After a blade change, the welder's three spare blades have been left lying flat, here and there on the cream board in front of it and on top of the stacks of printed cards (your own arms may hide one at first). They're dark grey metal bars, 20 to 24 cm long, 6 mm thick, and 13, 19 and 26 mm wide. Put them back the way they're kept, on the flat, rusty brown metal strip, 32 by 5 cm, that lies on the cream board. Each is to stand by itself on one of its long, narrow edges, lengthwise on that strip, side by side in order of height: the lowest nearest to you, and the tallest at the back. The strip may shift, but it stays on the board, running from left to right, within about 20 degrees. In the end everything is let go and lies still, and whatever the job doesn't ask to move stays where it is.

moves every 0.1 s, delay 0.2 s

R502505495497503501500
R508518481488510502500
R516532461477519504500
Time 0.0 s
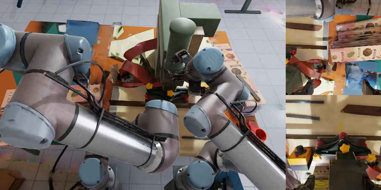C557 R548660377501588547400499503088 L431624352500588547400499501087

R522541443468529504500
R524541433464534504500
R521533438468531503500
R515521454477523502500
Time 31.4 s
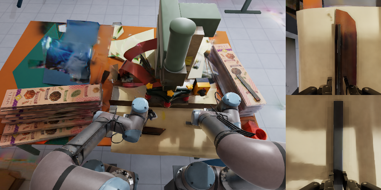C557 R608758361500600500512500599019 L496752350500600499510501600023

L500495501
L500495501
L500495501
L500495501
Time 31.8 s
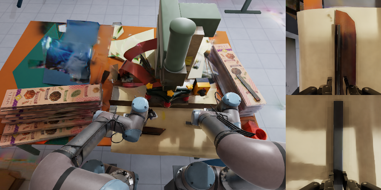C557 R608758361500600500512500599019 L496751350500600499510501599023

L500496502
L500497502
L500498502
L500498501
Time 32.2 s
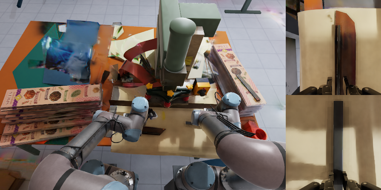C557 R608758361500600500512500599019 L496750350500600499510501599023

L500498501
hold
hold
hold
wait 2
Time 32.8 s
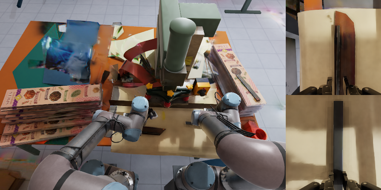C557 R608758361500600500512500599019 L496750350500600500510500599023

hold
R499500499499501501490
R495499495498504502490
R490497489495507505490
R483495482491512508490
R476490475487517511490
R469486467483522513490
R463480460479527515490
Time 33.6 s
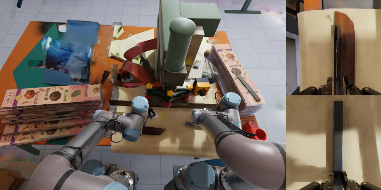C557 R605758358496600495517505598019 L496750350500600500510500600023

R458473455475531515490
R454465451472534515490
R451457448469536515490
R449450447467538514490
